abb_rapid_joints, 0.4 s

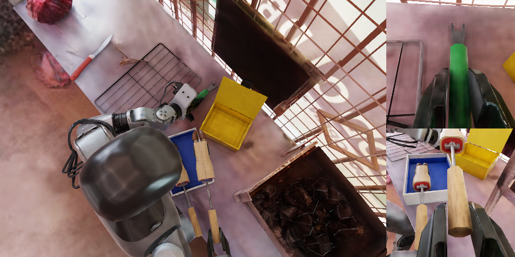R joints 70 -60 -22 -26 43 -48 53, 83 -170 144, 48 81 -33, 87 -50 4, 18. L joints -8 37 -17 -24 -48 26 36, 308 165 13, 88 3 -48, 4 -100 1, 18. Camera 89 -77 867, 16 20 -97, 78 -63 0
T_ROB_R: MoveAbsJ [70.3,-60.1,-22.2,-26.2,43.2,-47.9,52.8], vmax, fine, tool0;
T_ROB_R: g_MoveTo 17.8;
T_ROB_L: MoveAbsJ [-8.3,37.3,-17.1,-23.7,-47.6,26.2,36.3], vmax, fine, tool0;
T_ROB_L: g_MoveTo 17.8;

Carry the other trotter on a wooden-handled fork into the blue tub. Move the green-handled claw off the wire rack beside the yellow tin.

T_ROB_R: MoveAbsJ [64.6,-66.0,-19.6,-27.2,37.5,-39.4,48.0], vmax, fine, tool0;
T_ROB_R: g_MoveTo 0.0;
T_ROB_L: MoveAbsJ [-8.7,37.3,-17.4,-23.5,-47.7,26.4,35.9], vmax, fine, tool0;
T_ROB_L: g_MoveTo 0.0;
